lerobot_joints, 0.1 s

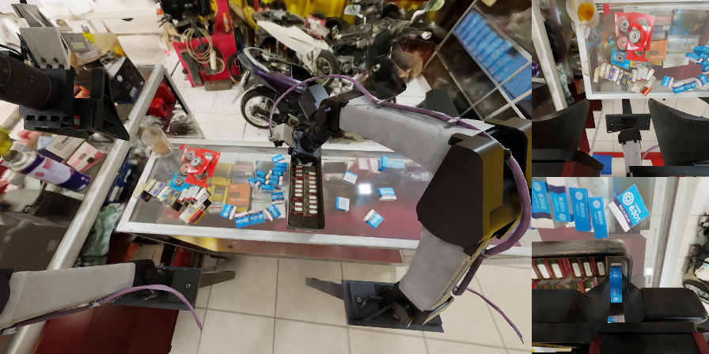R joints 27 121 98 -52 -15 -59, 392 -91 57, 10 35 -93, 100 -4 9, 15. L joints 11 85 109 -87 6 10, 274 353 300, 47 -2 -88, -1 -100 1, 87. Camera 53 5 550, 47 5 -88, 6 -100 -2
{"right_j1.pos": 27.0, "right_j2.pos": 120.6, "right_j3.pos": 97.6, "right_j4.pos": -52.2, "right_j5.pos": -15.4, "right_j6.pos": -59.5, "right_grip.pos": 17, "left_j1.pos": 11.0, "left_j2.pos": 85.1, "left_j3.pos": 109.4, "left_j4.pos": -86.9, "left_j5.pos": 6.1, "left_j6.pos": 10.2, "left_grip.pos": 100}

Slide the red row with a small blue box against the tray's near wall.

{"right_j1.pos": 27.1, "right_j2.pos": 120.6, "right_j3.pos": 97.3, "right_j4.pos": -51.4, "right_j5.pos": -15.7, "right_j6.pos": -59.3, "right_grip.pos": 0, "left_j1.pos": 11.0, "left_j2.pos": 85.1, "left_j3.pos": 109.4, "left_j4.pos": -86.9, "left_j5.pos": 6.1, "left_j6.pos": 10.2, "left_grip.pos": 100}
